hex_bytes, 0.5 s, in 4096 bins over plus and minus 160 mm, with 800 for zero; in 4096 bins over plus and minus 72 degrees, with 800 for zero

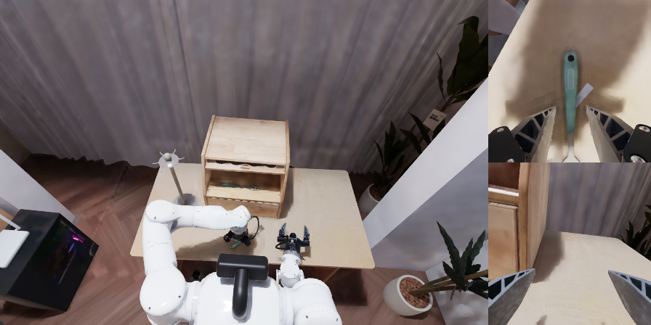R 266 1098 508, 22 21 95, 97 -16 -19, 86. L 6 1171 480, 7 100 5, -58 0 82, 33. Camera 1198, 1 77 64, 100 -2 0

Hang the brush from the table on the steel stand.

8008008008008008000007FD80789E8008007FFAD6
